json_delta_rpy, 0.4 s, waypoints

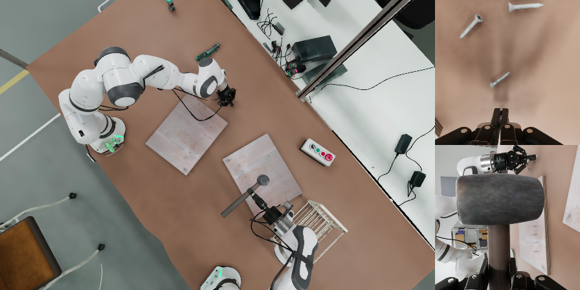R 385 -199 252, -6 96 -26, 4 -26 -97, 27. L 627 219 27, 10 -49 -87, 99 16 2, 5. Camera 325 -31 1357, 7 9 -99, 78 -62 0

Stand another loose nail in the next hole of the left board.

{"right": {"position": {"x": -0.1, "y": 0.2, "z": 0.1}, "rotation": {"roll": 0.0, "pitch": 0.2, "yaw": -0.1}, "grip": 0.00}, "left": {"position": {"x": -38.0, "y": -4.1, "z": 24.0}, "rotation": {"roll": 1.2, "pitch": -12.2, "yaw": -24.4}, "grip": 0.00}}
